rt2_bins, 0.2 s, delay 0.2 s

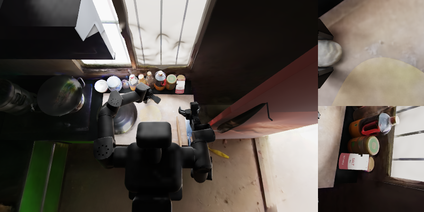R 359 -227 260, 80 12 -58, 14 -99 0, 107. L 483 79 20, 0 0 -100, -85 52 0, 43. Camera -3 -21 1403, 30 0 -95, 1 -100 0

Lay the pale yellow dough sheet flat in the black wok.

0 128 128 128 128 128 128 0 128 128 128 128 128 128 125
